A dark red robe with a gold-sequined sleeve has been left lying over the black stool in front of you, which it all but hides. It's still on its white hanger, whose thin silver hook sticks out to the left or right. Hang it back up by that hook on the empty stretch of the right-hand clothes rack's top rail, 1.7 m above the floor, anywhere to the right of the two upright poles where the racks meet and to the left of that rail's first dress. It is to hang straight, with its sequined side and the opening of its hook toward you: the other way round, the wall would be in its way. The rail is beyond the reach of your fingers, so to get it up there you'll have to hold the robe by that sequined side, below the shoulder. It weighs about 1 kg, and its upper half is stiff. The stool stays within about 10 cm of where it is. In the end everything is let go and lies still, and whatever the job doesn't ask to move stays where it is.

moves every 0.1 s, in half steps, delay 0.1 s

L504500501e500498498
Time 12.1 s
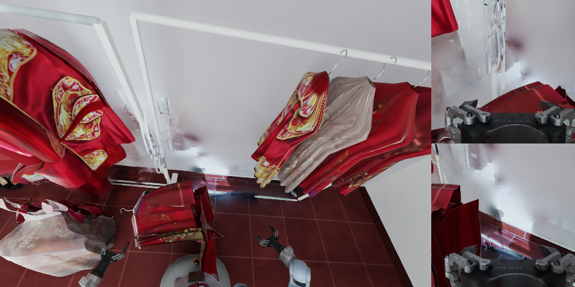C556 R610799284458558570587502550104e617771142 L390799269531524592595498469104e428815146

L518502503501506496500e499494492
L540504506503512490500e498488486
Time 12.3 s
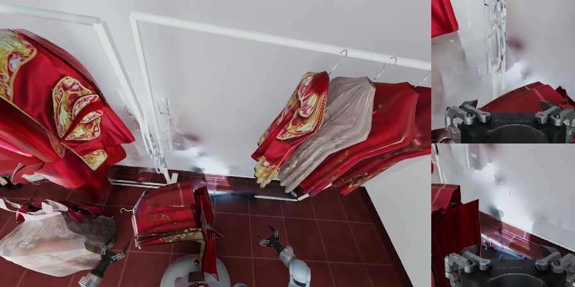C556 R610799284458558570587502550104e617771142 L391798269532523592594497467104e427815146

L555506508504514484500e497482477
L568508506505516479500e498474469
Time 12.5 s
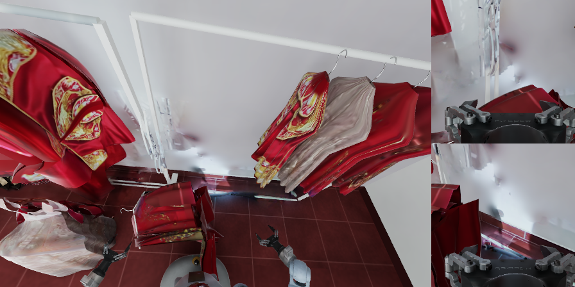C556 R610799284458558570587502550104e617771142 L399798271540518590592491461104e427813143

L578508503506520475500e495468465
L583508500505520468500e492462460
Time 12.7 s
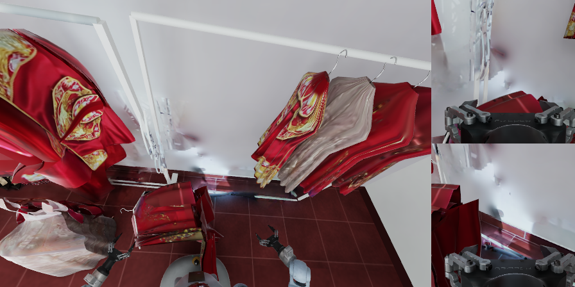C556 R610799284458558570587502550104e617771142 L407798271548510587587484454104e427809139

L579508497504518460500e492456458
L576508493503514454500e492452456
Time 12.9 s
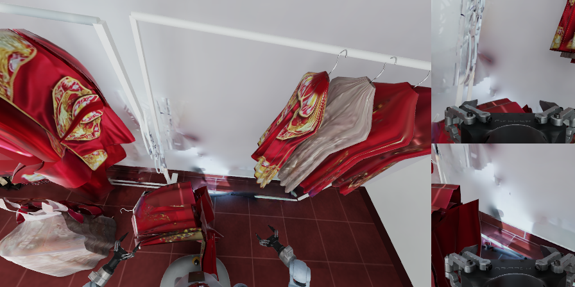C556 R610799284458558570587502550104e617771142 L414797271553503585583475450104e426806136

L566510489499510449500e495446455
L552514487496504443500e493442454
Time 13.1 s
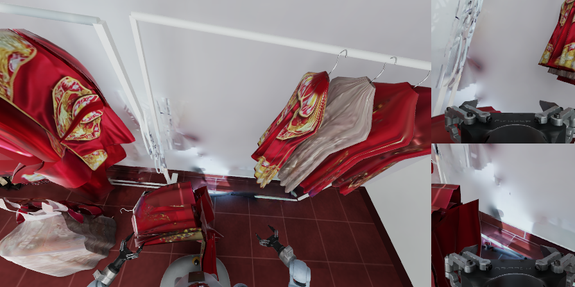C556 R610799284458558570587502550104e617771142 L422796270555489583573458446104e425800131

L534522487493498440500e492438456
L518534485489490438500e492436458
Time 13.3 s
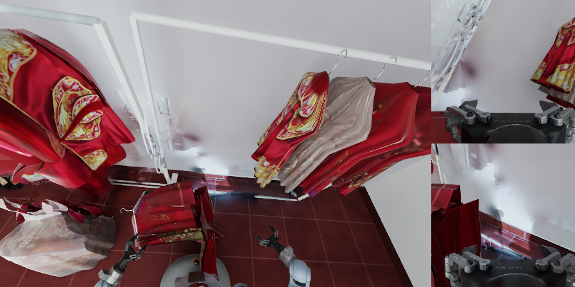C556 R610799284458558570587502550104e617771142 L425797269551481584565446447104e425795128

L502548484483484437500e493434463
L491566480477480436500e493434467
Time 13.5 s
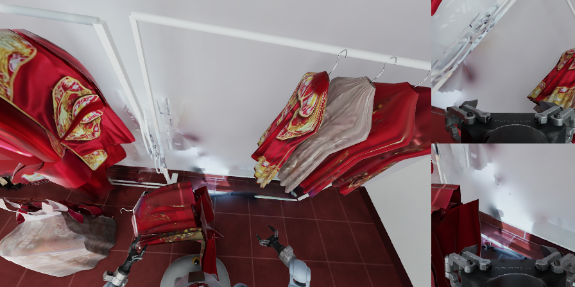C556 R610799284458558570587502550104e617771142 L425800268541474587554429454104e424789124

L482584473473476439500e490434470
L477602464468474441500e492434475
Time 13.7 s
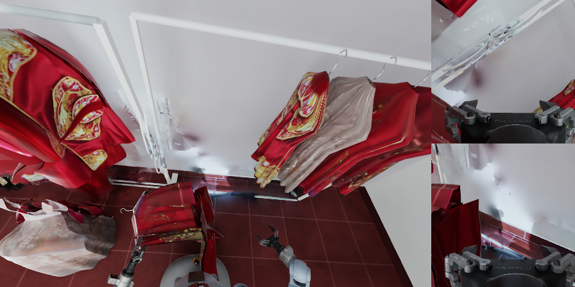C556 R610799284458558570587502550104e617771142 L421809265523475594536412468104e423781120

L476614456464472444500e491438478
L480622446463472452500e493440481
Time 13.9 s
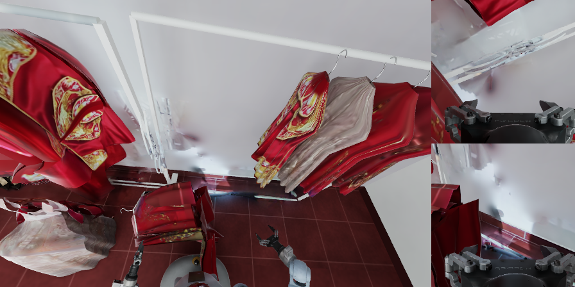C556 R610799284458558570587502550104e617771142 L419817262512481598524405479104e423776118

L487622437462472458500e492444485
L492616432463474462500e494450489
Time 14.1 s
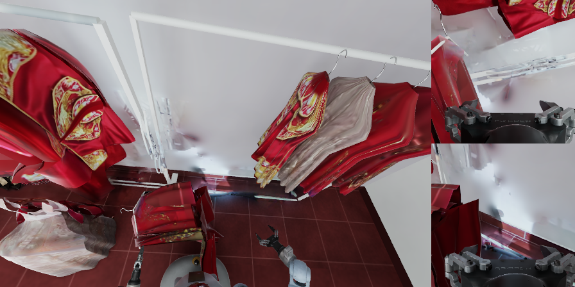C556 R610799284458558570587502550104e617771142 L416831255496497600507400497104e422769117

L498602431468478467500e495458491
L501584437474482474500e495468495
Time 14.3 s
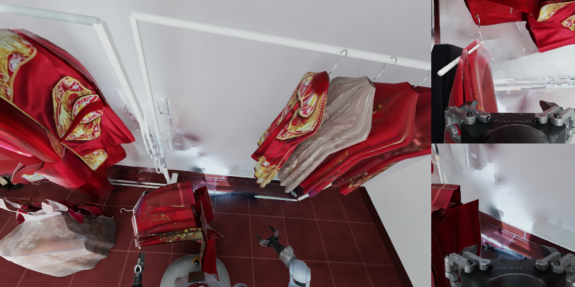C556 R610799284458558570587502550104e617771142 L415839250490505599498400505104e421767116

L503564450478488483500e496476497
L505538468487494490500e498484498
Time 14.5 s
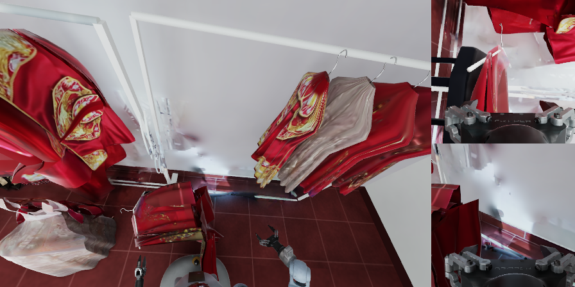C556 R610799284458558570587502550104e617771142 L415845245486514598491401513104e421764115

L502516486495498495500e498494500
L501506496
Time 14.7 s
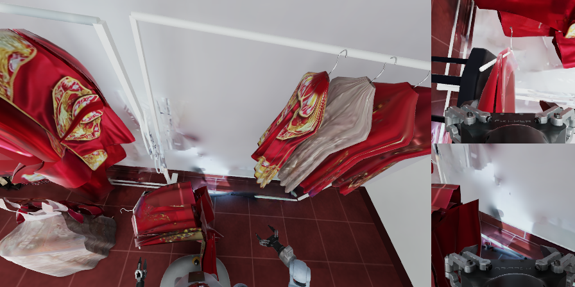C556 R610799284458558570587502550104e617771142 L416847244485516598489402515104e421763115

hold
hold
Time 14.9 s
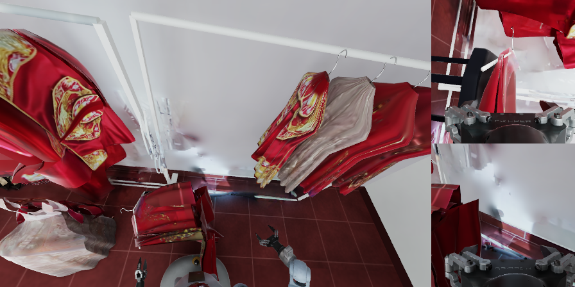C556 R610799284458558570587502550104e617771142 L416848244485517598489402515104e421763115

hold
L500510512
L498520526
L495530546
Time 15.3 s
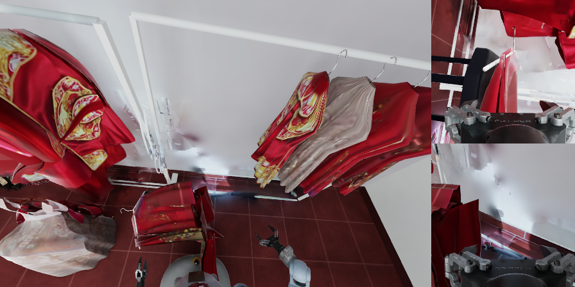C556 R610799284458558570587502550104e617771142 L416849246486517597489402515104e420766116

L492536557
L493526546
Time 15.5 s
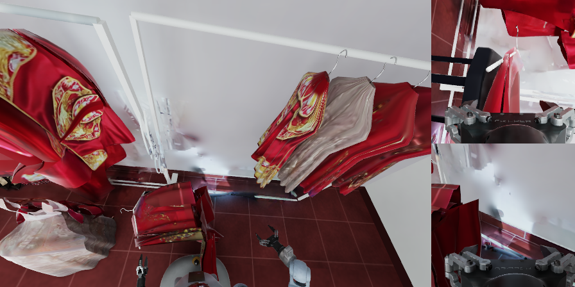C556 R610799284458558570587502550104e617771142 L415854252486517597489402515104e419773119

L493518549502498498500
L491522561
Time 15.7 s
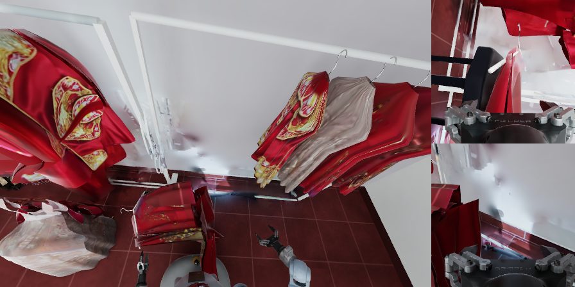C556 R610799284458558570587502550104e617771142 L414856257485517597488402516104e419778121

L494510554
L493506547
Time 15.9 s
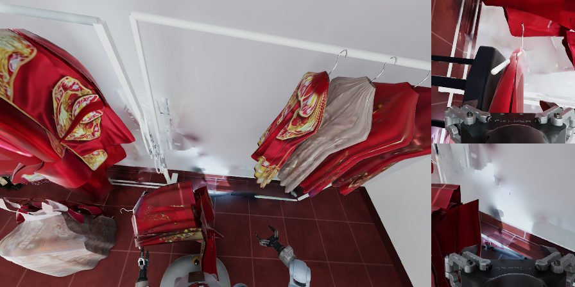C556 R610799284458558570587502550104e617771142 L413857261485516597488402515104e418781122

L493510546
L491504547
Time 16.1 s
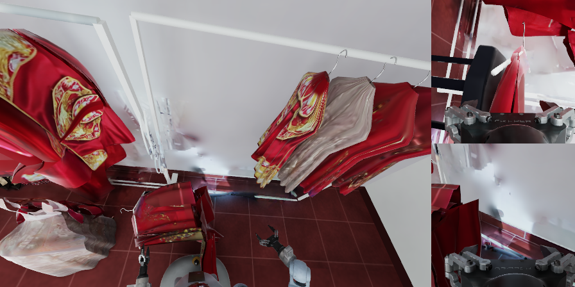C556 R610799284458558570587502550104e617771142 L413858267485517597488402515104e417785125

L495502532
L496502526
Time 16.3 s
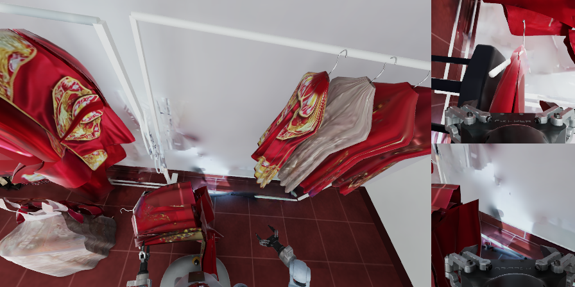C556 R610799284458558570587502550104e617771142 L412858269485517597488402515104e417787126

L497504524
L497502524
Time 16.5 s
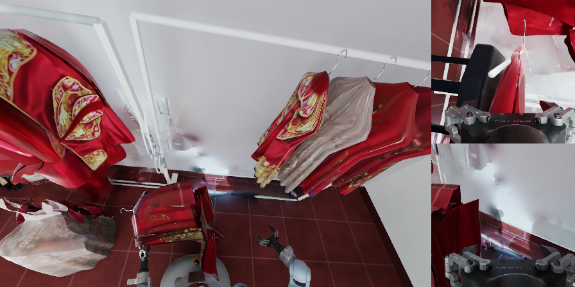C556 R610799284458558570587502550104e617771142 L412859272485517597488402515104e416789127

L497502520
L498502516
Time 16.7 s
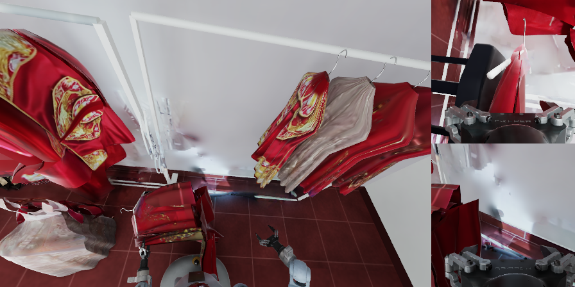C556 R610799284458558570587502550104e617771142 L412859273485517597488402515104e416790128

L497502510
L499502510
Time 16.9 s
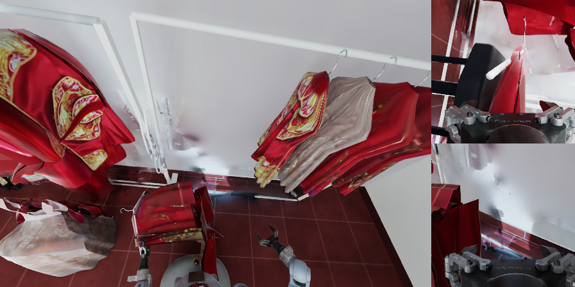C556 R610799284458558570587502550104e617771142 L411859274485516597488402515104e416791129

L498502512
L498500512
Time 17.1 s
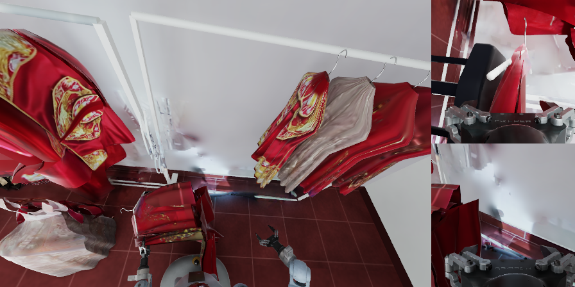C556 R610799284458558570587502550104e617771142 L411859275485517597488402515104e416791129

L498500512
L499500508500500500460
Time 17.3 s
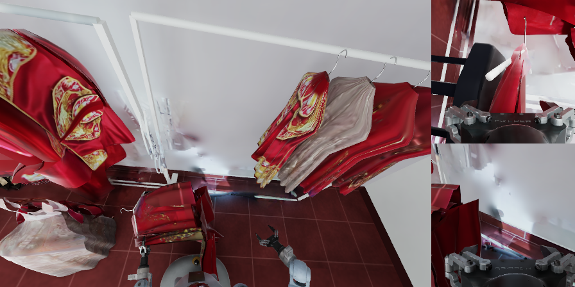C556 R610799284458558570587502550104e617771142 L411859276485517597488402515104e416792130

L499500504500500500460
L500500502500500500460
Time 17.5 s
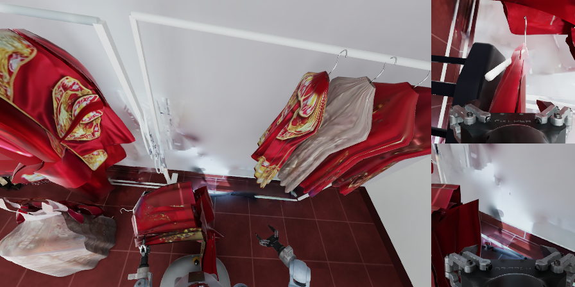C556 R610799284458558570587502550104e617771142 L411859276485517597488402515076e416792130

L500500502500500500460
L500500502500500500460
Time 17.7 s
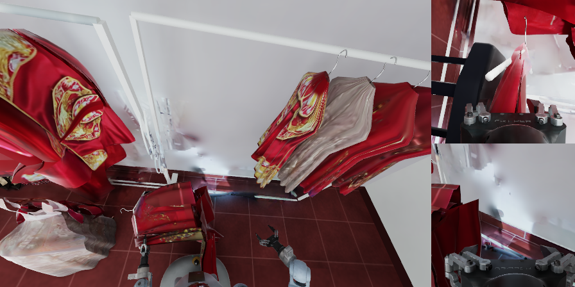C556 R610799284458558570587502550104e617771142 L411859276485516597488402515048e415792130

L500500500500500500460
L502504498498500500460
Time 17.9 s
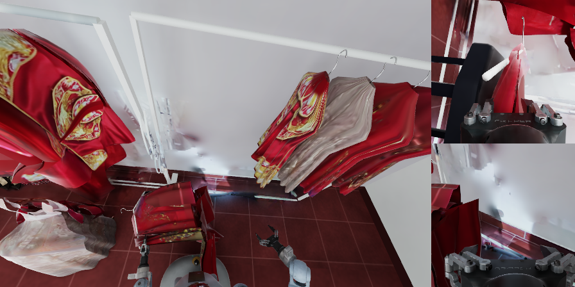C556 R610799284458558570587502550104e617771142 L411859276485516597488402514044e415792130

L500504498498500500460
L502502498500500500460
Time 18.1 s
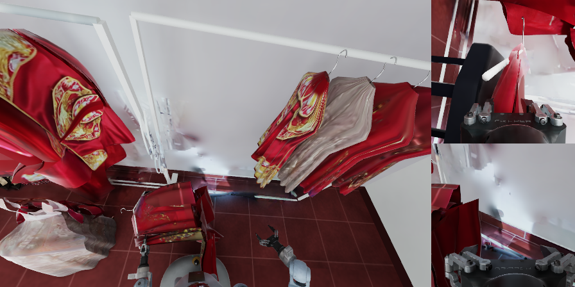C556 R610799284458558570587502550104e617771142 L411859276485516597488402514044e416792130

L502502498
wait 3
L506490501499502504490
L510478503499502508490
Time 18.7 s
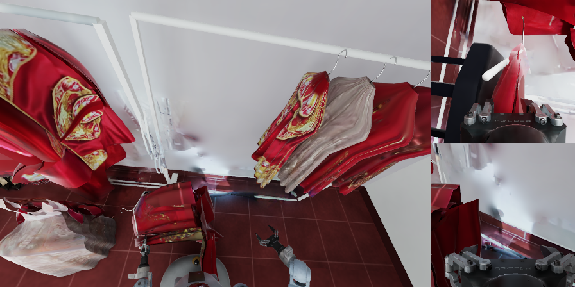C556 R610799284458558570587502550104e617771142 L411859276485516597489402515044e415792130

L515458508502502512490
L520438513504504515490
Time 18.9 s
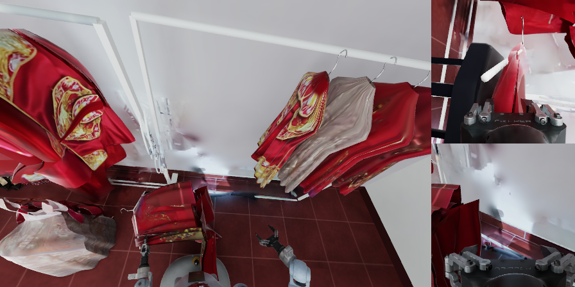C556 R610799284458558570587502550104e617771142 L412857276484517597493402516043e415791129

L524426518506504515490
L523420520508504515460
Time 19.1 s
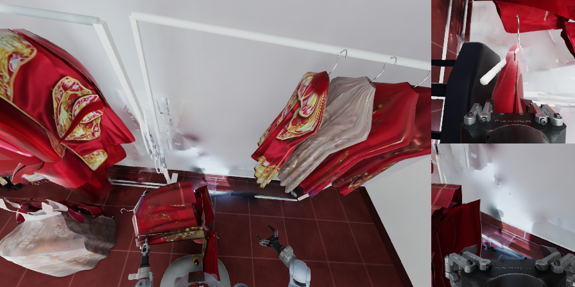C556 R610799284458558570587502550104e617771142 L414852277485516597498401516041e415789129

L529422522508504517460
L533424525507504519461
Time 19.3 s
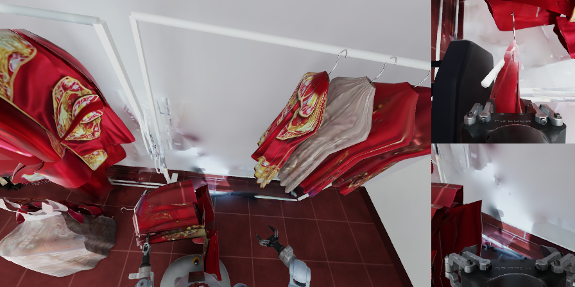C556 R610799284458558570587502550104e617771142 L417847278485514598505401515039e414788128

L548428533509506520462
L559432539509506520463
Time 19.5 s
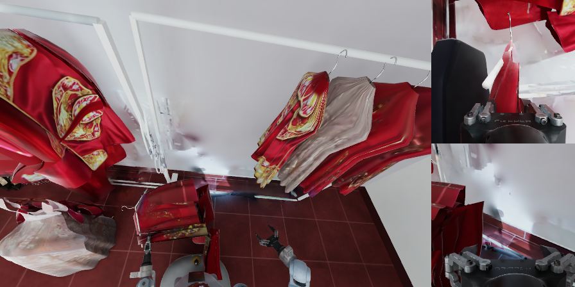C556 R610799284458558570587502550104e617771142 L422842281485513598513402515039e413788129

L566428544511506522490
L566420546515506522490
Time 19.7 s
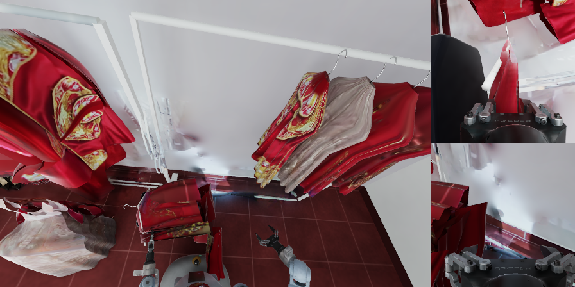C556 R610799284458558570587502550104e617771142 L429839284486512598521403515040e412791131

L566416548515506522490
L564416548515506522490e528546516
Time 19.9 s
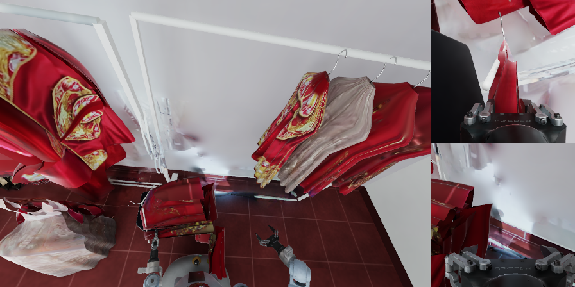C556 R610799284458558570587502550104e617771142 L434835287487510599527405513041e413794133

L564416546515506524490e540550514
L560418543515504522460
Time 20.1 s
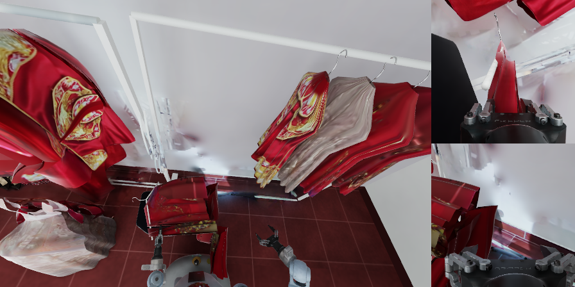C556 R610799284458558570587502550104e617771142 L442830292489507599537408510043e417799135

L558416545515504522460
L558414545515504524460e539550526
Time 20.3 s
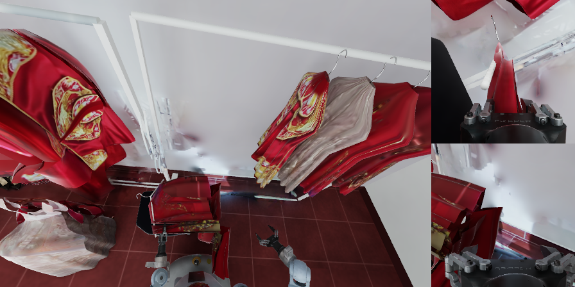C556 R610799284458558570587502550104e617771142 L449825296491504599545411508043e420804137

L547422537514504518490e544544519
L534440527510502512460
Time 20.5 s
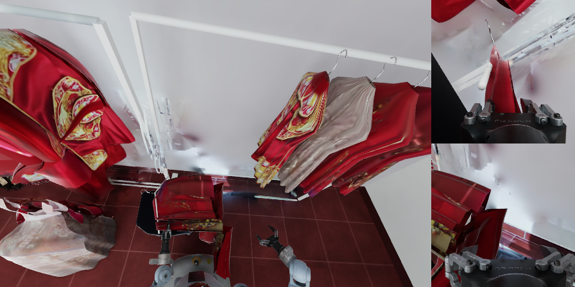C556 R610799284458558570587502550104e617771142 L453821299492502600550414506042e423808139

L516454514509502507460
L505464507510502501460
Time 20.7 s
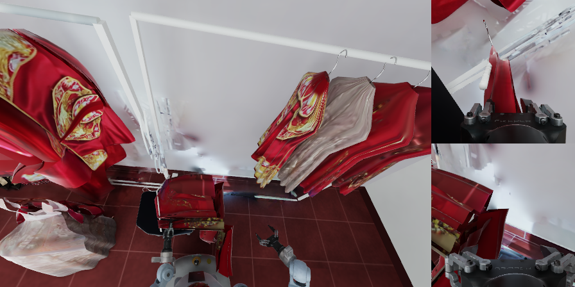C556 R610799284458558570587502550104e617771142 L455820300492502600551414505042e424809140

L501470504508500501490
L499470504508500501490
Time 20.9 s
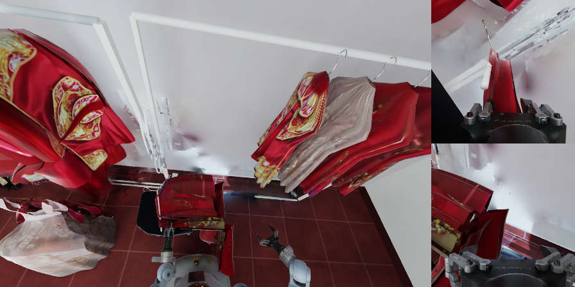C556 R610799284458558570587502550104e617771142 L455820300492501600551414505042e424809140

L497472504508500501490
L497470504508500501490
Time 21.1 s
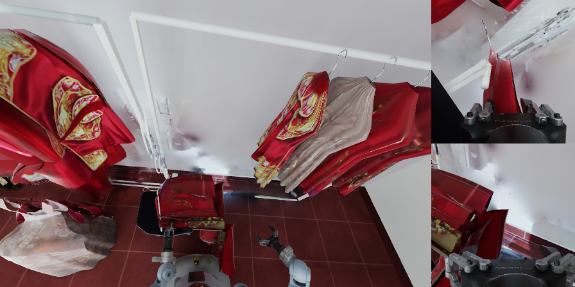C556 R610799284458558570587502550104e617771142 L455819300492500600552414504042e424809140

L498476502
L498484502
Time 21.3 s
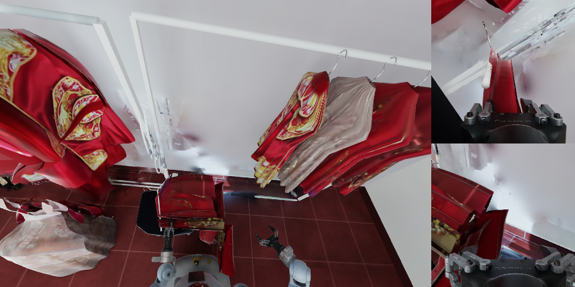C556 R610799284458558570587502550104e617771142 L455817300492499600552415503042e424809140

L500492502
L500494500
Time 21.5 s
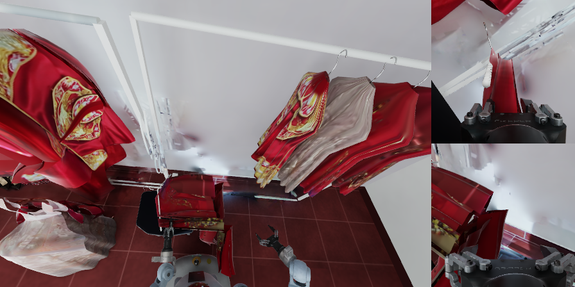C556 R610799284458558570587502550104e617771142 L454816300492498600552415503042e424809140

hold
hold
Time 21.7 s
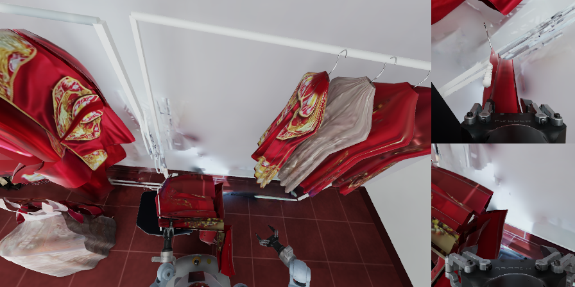C556 R610799284458558570587502550104e617771142 L455816300492498600552415502042e424809140

hold
hold
